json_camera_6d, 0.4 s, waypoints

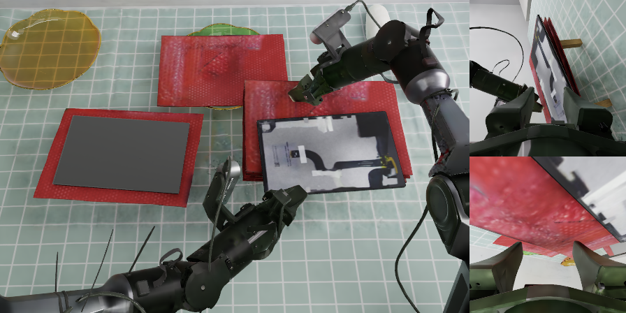R 136 -140 808, -50 10 86, -64 62 -44, 68. L 91 69 659, 68 -41 61, -28 63 73, 36. Camera 813, -2 -45 -89
{"right": {"position": [0.136, -0.140, 0.808], "rotation": [0.584, 0.774, 0.243, -0.642, 0.624, -0.445], "gripper": 0.068}, "left": {"position": [0.091, 0.069, 0.659], "rotation": [0.682, 0.662, -0.310, -0.279, 0.628, 0.726], "gripper": 0.036}}

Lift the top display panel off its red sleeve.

{"right": {"position": [0.126, -0.146, 0.797], "rotation": [0.596, 0.758, 0.267, -0.629, 0.647, -0.432], "gripper": 0.068}, "left": {"position": [0.076, 0.082, 0.689], "rotation": [0.836, 0.358, -0.415, 0.051, 0.703, 0.709], "gripper": 0.031}}
